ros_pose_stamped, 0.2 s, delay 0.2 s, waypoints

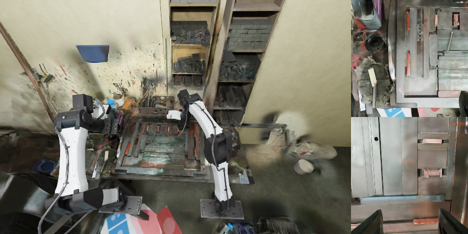R 406 -43 173, 10 25 -96, 99 0 11, 53. L 275 305 316, 49 0 -87, 0 -100 0, 98. Camera -109 -42 885, 63 4 -78, 4 -100 -1
right_pose: {position: {x: 0.4057, y: -0.0426, z: 0.1731}, orientation: {x: -0.695, y: -0.706, z: -0.127, w: 0.051}}
right_gripper: {position: 0.0534}
left_pose: {position: {x: 0.2748, y: 0.3053, z: 0.3161}, orientation: {x: -0.968, y: -0.001, z: -0.251, w: 0.001}}
left_gripper: {position: 0.0982}

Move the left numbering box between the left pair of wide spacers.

finished: true
